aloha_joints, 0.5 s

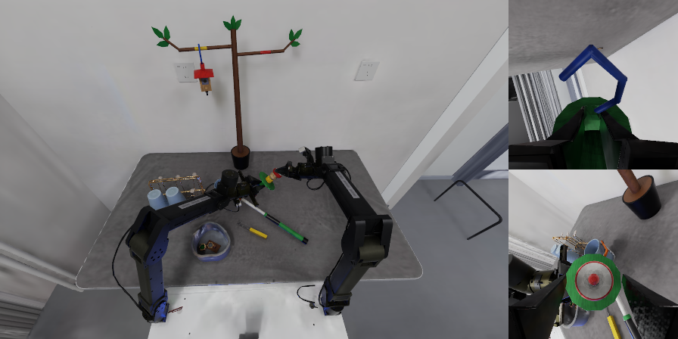R joints 1 95 84 -32 -55 11, 424 -158 270, 39 82 -42, 43 -56 -71, 63. L joints -36 108 76 11 21 -156, 414 -82 205, 47 -81 -36, 88 41 24, 16. Camera -125 -22 880, 68 -3 -73, -4 -100 1
[-0.637, 1.885, 1.329, 0.190, 0.372, -2.719, 0.17, 0.016, 1.653, 1.466, -0.552, -0.961, 0.198, 0.67]

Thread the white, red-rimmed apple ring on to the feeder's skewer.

[-0.637, 1.885, 1.329, 0.190, 0.372, -2.719, 0.00, -0.056, 1.632, 1.502, -0.692, -1.012, 0.100, 0.72]
